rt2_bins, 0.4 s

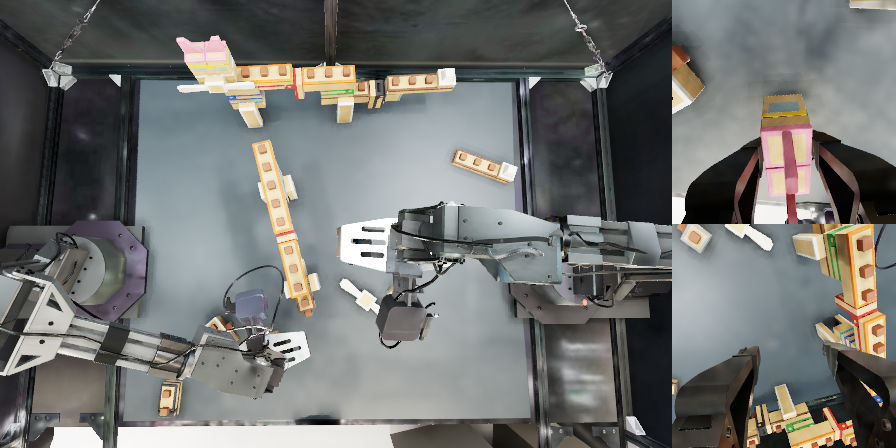R 36 -64 254, -2 23 -97, 3 97 22, 48. L -153 106 50, 1 2 -100, 27 -96 -2, 31. Camera 0 0 850, 11 -2 -99, 0 -100 2

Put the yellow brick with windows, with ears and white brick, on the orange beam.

0 128 128 128 128 128 128 23 127 135 140 123 128 77 255
